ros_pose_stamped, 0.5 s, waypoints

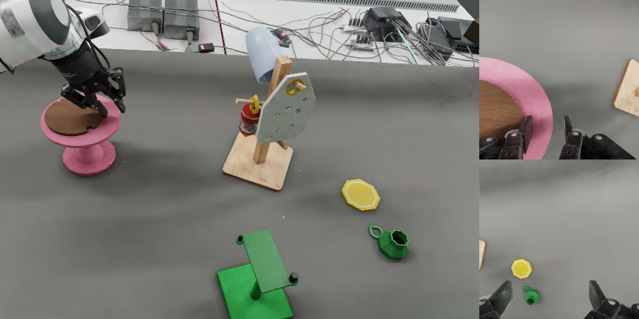R 540 -539 458, 1 6 -100, -13 -99 -6, 85. L 553 308 160, 2 -40 -92, 1 -92 40, 37. Camera -116 197 787, 63 -19 -75, -13 -98 14
right_pose: {position: {x: 0.5397, y: -0.5395, z: 0.4585}, orientation: {x: -0.997, y: 0.066, z: -0.001, w: 0.030}}
right_gripper: {position: 0.0851}
left_pose: {position: {x: 0.5532, y: 0.3076, z: 0.1604}, orientation: {x: 0.979, y: 0.007, z: 0.007, w: 0.203}}
left_gripper: {position: 0.0370}

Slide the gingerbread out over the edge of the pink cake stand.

left_pose: {position: {x: 0.5505, y: 0.3157, z: 0.1579}, orientation: {x: 0.980, y: 0.003, z: 0.001, w: 0.199}}
left_gripper: {position: 0.0473}
